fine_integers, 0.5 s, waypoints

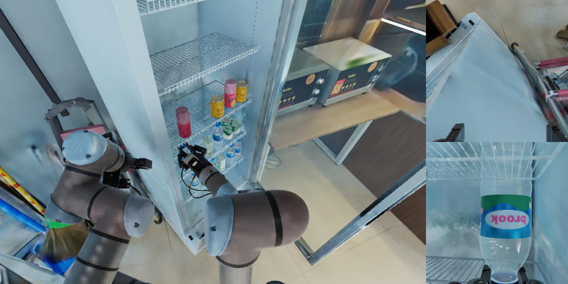R 536 118 990, 80 60 -1, -60 80 0, 30. L 373 268 1071, 48 1 -88, 2 100 2, 87. Camera -71 -9 1666, 68 -1 -73, -2 -100 -1
53602,11763,99007,-5075,15202,5048,2992,37337,26811,107148,316,26388,205,8717

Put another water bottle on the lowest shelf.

45251,4381,101022,-5105,15152,5067,33,37339,26812,107151,316,26388,205,8717
